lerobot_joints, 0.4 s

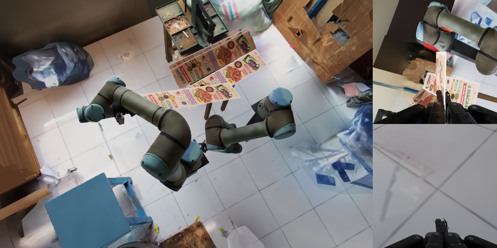R joints 154 38 78 -243 -108 -157, 126 92 52, 53 37 -77, 57 -82 0, 0. L joints 115 -85 103 -49 -138 46, 305 350 934, -21 -92 -34, -27 39 -88, 3. Camera -208 429 2247, 24 -14 -96, -52 -86 0
{"right_j1.pos": 153.6, "right_j2.pos": 38.3, "right_j3.pos": 77.9, "right_j4.pos": -243.0, "right_j5.pos": -107.5, "right_j6.pos": -156.8, "right_grip.pos": 0, "left_j1.pos": 115.1, "left_j2.pos": -84.8, "left_j3.pos": 103.2, "left_j4.pos": -49.2, "left_j5.pos": -138.2, "left_j6.pos": 46.3, "left_grip.pos": 3}

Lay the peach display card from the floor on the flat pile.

{"right_j1.pos": 153.6, "right_j2.pos": 38.3, "right_j3.pos": 77.9, "right_j4.pos": -243.0, "right_j5.pos": -107.5, "right_j6.pos": -156.8, "right_grip.pos": 0, "left_j1.pos": 105.0, "left_j2.pos": -70.5, "left_j3.pos": 118.9, "left_j4.pos": -60.1, "left_j5.pos": -157.6, "left_j6.pos": 72.8, "left_grip.pos": 0}
